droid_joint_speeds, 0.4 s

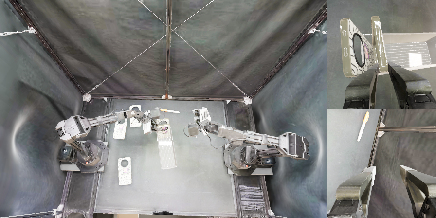R joints -14 -25 33 -42 49 -22, 192 -156 276, 63 44 -64, 59 25 76, 40. L joints 34 3 29 -53 37 61, 154 55 142, -14 -66 -73, -96 -7 26, 15. Camera -228 10 1255, 42 1 -91, 2 -100 0

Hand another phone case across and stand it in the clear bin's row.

[0.00, 0.00, 0.00, 0.00, 0.00, 0.00, 0.34, -0.04, -0.28, 0.27, 0.27, 0.01, -0.25, 0.34]
